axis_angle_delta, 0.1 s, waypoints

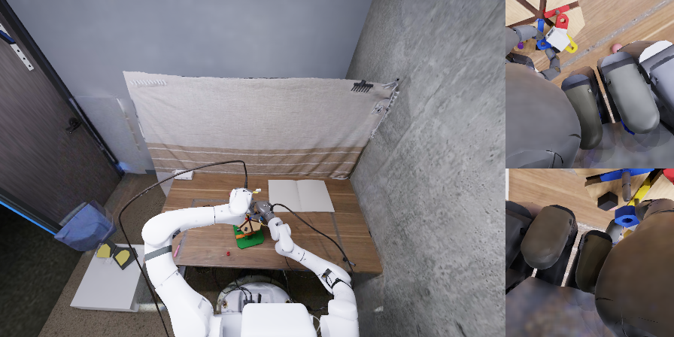R 589 52 225, 20 56 -81, -97 22 -10, 18, tips -12 -154 233, -9 -176 233, 4 -138 136, 28 -137 128, 36 -151 114. L 531 75 378, -22 6 -97, 95 25 -20, 92, tips -68 118 222, -69 224 220, -24 140 124, -1 144 121, 16 150 113. Camera -42 73 1317, 67 -2 -74, -2 -100 1

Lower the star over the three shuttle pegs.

right position: 0.0 -0.1 -1.0; rotation: -0.79 0.61 -0.05 0.1; gripper: 0.0; index: 0.0 0.0 0.0; middle: 0.0 0.0 0.0; ring: 0.0 0.0 0.0; little: 0.0 0.0 0.0
left position: 0.0 0.0 0.0; rotation: -0.10 -0.99 -0.06 0.6; gripper: 9.4; thumb: 0.0 0.0 0.0; index: 0.0 -0.1 0.0
